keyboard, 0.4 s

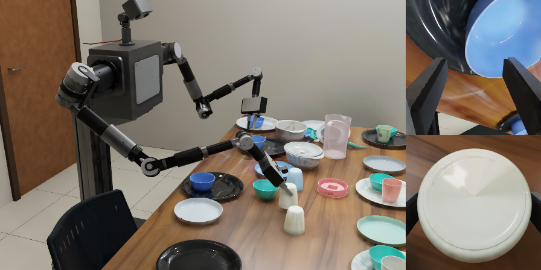R 337 808 1589, 65 76 3, 4 1 -100, 64. L 264 801 2327, -15 87 -46, 62 -28 -73, 35. Camera 907, 0 34 94, 100 0 0

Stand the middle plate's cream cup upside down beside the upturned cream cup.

R> f7 w1 x19 L> a7 f20 s6 j1
